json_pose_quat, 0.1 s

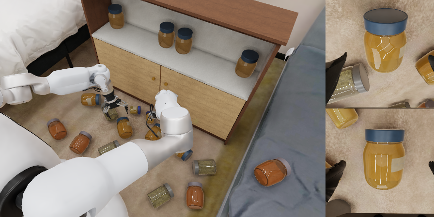R 589 -82 126, 9 17 -98, 0 -99 -17, 101. L 522 149 121, -6 -32 -95, 73 -66 18, 100. Camera 6 -415 1171, 53 29 -80, 51 -86 3
{"right": {"position": [0.589, -0.082, 0.126], "rotation": [0.085, -0.995, 0.005, -0.046], "gripper": 0.101}, "left": {"position": [0.522, 0.149, 0.121], "rotation": [0.136, 0.905, 0.392, -0.090], "gripper": 0.100}}

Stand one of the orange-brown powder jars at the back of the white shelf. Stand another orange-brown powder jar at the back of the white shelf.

{"right": {"position": [0.588, -0.079, 0.120]}, "left": {"position": [0.521, 0.146, 0.115], "rotation": [0.137, 0.905, 0.392, -0.089], "gripper": 0.101}}
